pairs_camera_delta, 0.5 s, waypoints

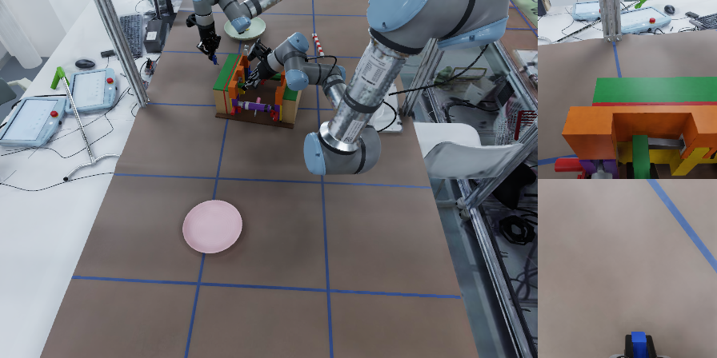R -275 -589 1593, 1 58 82, 68 -60 42, 14. L -98 -387 1380, -67 31 67, 20 -80 57, 17. Camera 1026, 0 -58 -82

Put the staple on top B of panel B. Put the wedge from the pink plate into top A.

R: grip=-14 | L: position x=+2 y=-5 z=+6 rotation rx=-0.1 ry=+0.1 rz=+0.0 grip=-17
